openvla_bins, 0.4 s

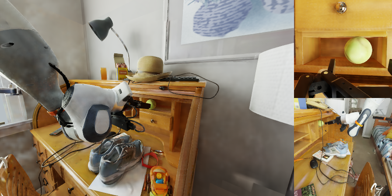R -19 36 552, 59 13 80, -79 -12 60, 87. Camera 437, 1 -98 -19

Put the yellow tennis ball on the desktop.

152 130 161 134 133 125 255
